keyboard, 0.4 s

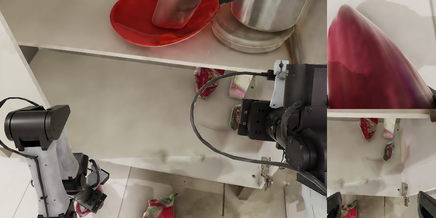R 206 431 301, 8 70 71, 99 0 -12, 81. L -258 957 292, 6 99 9, 88 0 -48, 77. Camera 1031, 0 81 59, 100 0 0

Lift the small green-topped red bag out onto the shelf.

L> a1 r10 w1 x41
